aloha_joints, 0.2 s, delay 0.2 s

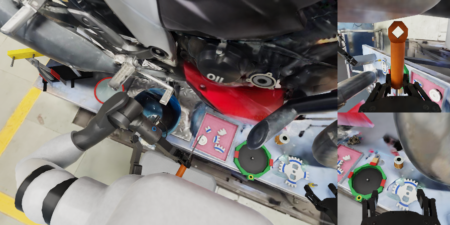R joints -42 20 58 -118 12 27 71, 262 -417 205, 73 36 -58, 43 -90 -2, 72. L joints 7 40 20 -127 21 -59 -67, 167 5 207, -22 -83 -51, 1 53 -85, 20. Camera 106 39 904, 28 12 -95, 38 -92 0
[0.121, 0.695, 0.350, -2.219, 0.372, -1.023, -1.167, 0.27, -0.725, 0.346, 1.004, -2.051, 0.205, 0.474, 1.241, 1.00]

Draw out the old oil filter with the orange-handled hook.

[-0.373, 0.652, 0.629, -2.202, 0.276, -1.022, -1.176, 0.00, -0.725, 0.346, 1.004, -2.051, 0.205, 0.474, 1.241, 1.00]
